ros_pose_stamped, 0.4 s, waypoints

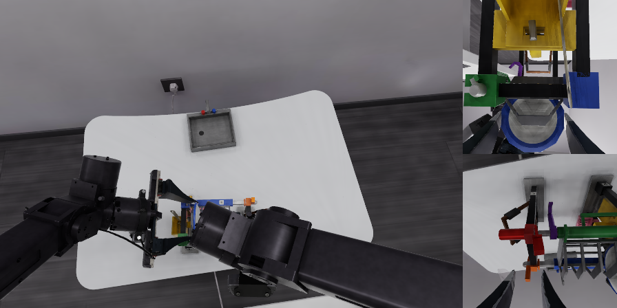R 217 -55 181, 35 -5 -94, 14 99 0, 28. L 237 56 173, -10 -85 -51, 99 -11 -1, 63. Camera 135 -7 743, 37 -5 -93, -13 -99 0
right_pose: {position: {x: 0.2168, y: -0.0548, z: 0.1810}, orientation: {x: 0.068, y: 0.982, z: -0.013, w: 0.178}}
right_gripper: {position: 0.0276}
left_pose: {position: {x: 0.2375, y: 0.0557, z: 0.1731}, orientation: {x: 0.648, y: 0.580, z: -0.370, w: 0.326}}
left_gripper: {position: 0.0635}

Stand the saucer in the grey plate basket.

right_pose: {position: {x: 0.2209, y: -0.0531, z: 0.1630}, orientation: {x: 0.063, y: 0.983, z: -0.010, w: 0.173}}
right_gripper: {position: 0.0278}
left_pose: {position: {x: 0.2390, y: 0.0561, z: 0.1708}, orientation: {x: 0.650, y: 0.580, z: -0.365, w: 0.328}}
left_gripper: {position: 0.0284}
